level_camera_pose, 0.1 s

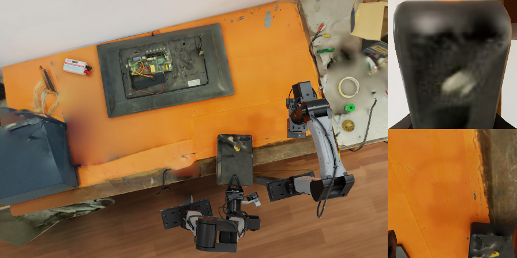R 371 1233 175, -2 100 -1, 0 -1 -100, 98. L 168 1360 -50, 6 22 97, 0 98 -22, 38. Camera 1408, 0 99 11, 100 0 0
R593808294498600499500499400098 L542840237506522597500598478038

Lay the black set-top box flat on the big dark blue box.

R594808296500600500495500400098 L541838238505522597497598478000
